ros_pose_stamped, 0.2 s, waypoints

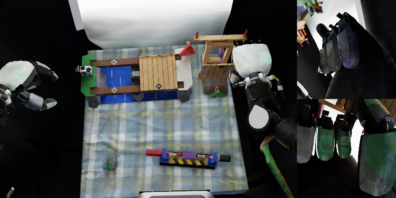R 565 -201 129, 36 58 -73, -93 13 -35, 0, tips 51 83 60, 57 58 70, 29 84 -6, 46 77 -14, 60 74 -27. L 488 322 167, 6 -75 -66, 100 1 8, 55, tips 22 -111 81, 27 -34 87, 19 -76 9, 36 -75 -1, 51 -74 -12. Camera 165 -7 924, 36 6 -93, 1 -100 -6
right_pose: {position: {x: 0.5646, y: -0.2013, z: 0.1292}, orientation: {x: -0.654, y: 0.661, z: 0.088, w: 0.358}}
right_gripper: {position: 0.0000}
right_thumb: {thumb_x: 0.0507, thumb_y: 0.0835, thumb_z: 0.0598}
right_index: {index_x: 0.0573, index_y: 0.0583, index_z: 0.0697}
right_middle: {middle_x: 0.0291, middle_y: 0.0843, middle_z: -0.0059}
right_ring: {ring_x: 0.0462, ring_y: 0.0772, ring_z: -0.0140}
right_little: {little_x: 0.0600, little_y: 0.0740, little_z: -0.0271}
left_pose: {position: {x: 0.4881, y: 0.3224, z: 0.1668}, orientation: {x: 0.653, y: 0.636, z: -0.261, w: 0.317}}
left_gripper: {position: 0.0553}
left_thumb: {thumb_x: 0.0223, thumb_y: -0.1114, thumb_z: 0.0809}
left_index: {index_x: 0.0270, index_y: -0.0337, index_z: 0.0873}
left_middle: {middle_x: 0.0187, middle_y: -0.0763, middle_z: 0.0090}
left_ring: {ring_x: 0.0357, ring_y: -0.0754, ring_z: -0.0007}
left_little: {little_x: 0.0514, little_y: -0.0744, little_z: -0.0120}

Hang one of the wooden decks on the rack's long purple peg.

right_pose: {position: {x: 0.5709, y: -0.2015, z: 0.1291}, orientation: {x: -0.658, y: 0.656, z: 0.088, w: 0.359}}
right_thumb: {thumb_x: 0.0507, thumb_y: 0.0838, thumb_z: 0.0599}
right_index: {index_x: 0.0573, index_y: 0.0582, index_z: 0.0698}
left_pose: {position: {x: 0.4878, y: 0.3231, z: 0.1666}, orientation: {x: 0.653, y: 0.636, z: -0.265, w: 0.314}}
left_gripper: {position: 0.0596}
left_thumb: {thumb_x: 0.0226, thumb_y: -0.1099, thumb_z: 0.0807}
left_index: {index_x: 0.0272, index_y: -0.0354, index_z: 0.0870}
